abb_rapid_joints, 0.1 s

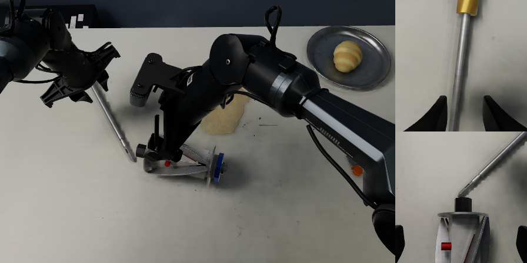R joints 46 123 -103 31 57 -51, 357 81 138, 5 52 -85, 96 -25 -10, 99. L joints 2 127 -102 -7 57 -40, 487 229 72, 21 -10 -97, 58 -79 20, 32. Camera 66 22 640, 49 -1 -87, -1 -100 0
T_ROB_R: MoveAbsJ [45.9,123.1,-103.0,31.3,56.6,-50.9], vmax, fine, tool0;
T_ROB_R: g_MoveTo 99.1;
T_ROB_L: MoveAbsJ [2.4,127.0,-101.8,-7.1,57.2,-39.6], vmax, fine, tool0;
T_ROB_L: g_MoveTo 32.4;

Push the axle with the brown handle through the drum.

T_ROB_R: MoveAbsJ [49.2,125.3,-106.7,24.6,55.7,-47.8], vmax, fine, tool0;
T_ROB_R: g_MoveTo 99.8;
T_ROB_L: MoveAbsJ [-0.6,135.9,-115.7,8.9,63.3,-43.2], vmax, fine, tool0;
T_ROB_L: g_MoveTo 31.6;
